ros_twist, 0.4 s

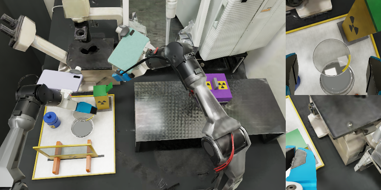R 462 16 225, 37 56 -74, 82 -57 -2, 0. L 413 176 76, 35 -21 -92, -36 -93 7, 125. Camera -3 10 856, 50 -12 -86, -14 -99 6

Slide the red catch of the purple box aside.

right_twist: {linear: {x: -0.015, y: -0.140, z: 0.021}, angular: {x: -0.04, y: 0.07, z: -0.46}}
right_gripper: {position: 0.000}
left_twist: {linear: {x: 0.023, y: 0.011, z: -0.024}, angular: {x: 0.00, y: 0.05, z: 0.02}}
left_gripper: {position: 0.125}
